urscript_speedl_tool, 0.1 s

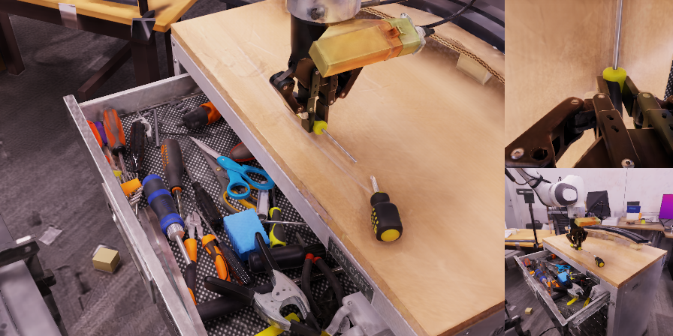R 85 513 648, 1 100 -3, -88 0 -48, 20. Camera 539, 0 68 73, 100 0 0

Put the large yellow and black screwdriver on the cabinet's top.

speedl(in_tool([-0.002, 0.001, 0.013, 0.00, 0.00, 0.00]), a=5)
rq_move(241)
